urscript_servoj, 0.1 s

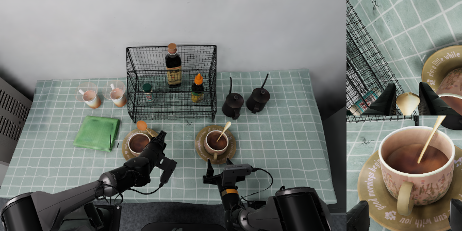R joints 95 97 -12 95 -63 -6, 182 -138 75, 87 8 -48, 5 -100 -7, 64. L joints -57 81 -40 49 32 28, 246 78 135, 62 -16 -77, -62 50 -60, 16. Camera 0 -2 873, 43 3 -90, -2 -100 -5
servoj([1.6504, 1.6876, -0.2105, 1.6604, -1.1059, -0.1068]) # right
rq_move(91) # right
servoj([-1.0024, 1.4185, -0.7027, 0.8510, 0.5641, 0.4837]) # left
rq_move(213) # left

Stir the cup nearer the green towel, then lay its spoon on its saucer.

servoj([1.6543, 1.7082, -0.2076, 1.6521, -1.1087, -0.1035]) # right
rq_move(92) # right
servoj([-1.0474, 1.4722, -0.6750, 0.9118, 0.5700, 0.5939]) # left
rq_move(255) # left
